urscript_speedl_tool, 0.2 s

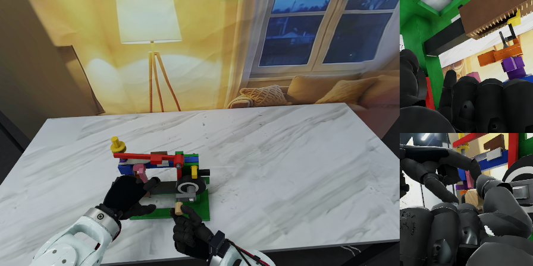R -66 545 272, -27 -46 85, 90 -44 4, 15, tips 22 -131 198, 27 -142 195, -1 -111 118, 8 -116 107, 22 -114 97. L -148 547 312, 49 83 28, 2 -33 94, 45, tips -23 128 201, -11 173 196, -10 125 107, -2 127 93, 8 125 80. Camera 704, -1 70 72, 100 2 0

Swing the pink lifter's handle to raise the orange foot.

speedl(in_tool([0.000, 0.000, 0.000, 0.00, 0.00, 0.00]), a=5) # right
rq_move(255) # right
set_thumb([0.000, 0.000, 0.000]) # right
set_index([0.000, 0.000, 0.000]) # right
set_middle([0.000, 0.000, 0.000]) # right
set_ring([0.000, 0.000, 0.000]) # right
set_little([0.000, 0.000, 0.000]) # right
speedl(in_tool([0.019, 0.039, -0.059, 0.07, 0.34, 0.15]), a=5) # left
rq_move(131) # left
set_thumb([0.000, 0.000, 0.000]) # left
set_index([0.000, 0.000, 0.000]) # left
set_middle([0.000, 0.000, 0.000]) # left
set_ring([0.000, 0.000, 0.000]) # left
set_little([0.000, 0.000, 0.000]) # left
